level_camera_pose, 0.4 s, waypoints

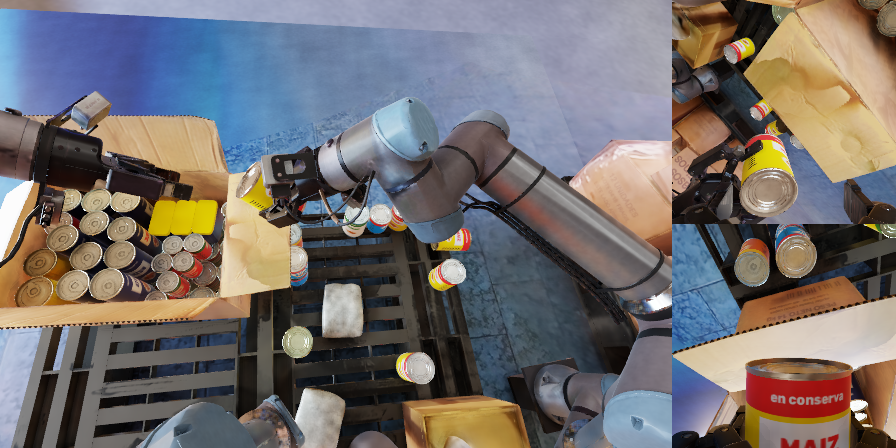R -85 521 273, -65 75 7, -20 -7 -98, 73. L -211 452 254, 79 61 11, -54 59 60, 88. Camera 1102, 7 92 39, 100 -7 0
R479630318435575507480493402073 L447613313579561511446559560088

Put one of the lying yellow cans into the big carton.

R461634312428569505488494401033 L447613314579561511446559560088
